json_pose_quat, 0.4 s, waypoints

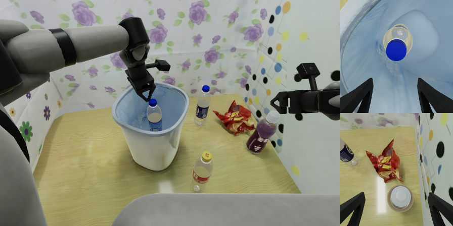R 486 -328 305, 72 8 -69, 10 -99 -1, 79. L 542 155 289, 7 -9 -99, -87 -48 -2, 55. Base. Camera 63 61 686, 70 0 -72, 0 -100 0
{"right": {"position": [0.486, -0.328, 0.305], "rotation": [0.023, -0.917, -0.045, -0.396], "gripper": 0.079}, "left": {"position": [0.542, 0.155, 0.289], "rotation": [0.019, 0.860, -0.507, 0.055], "gripper": 0.055}, "base": [0.000, 0.000, 0.000]}

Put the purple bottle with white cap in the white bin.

{"right": {"position": [0.484, -0.333, 0.295], "rotation": [0.019, -0.917, -0.040, -0.396], "gripper": 0.080}, "left": {"position": [0.537, 0.214, 0.331], "rotation": [0.011, 0.894, -0.446, 0.046], "gripper": 0.056}}
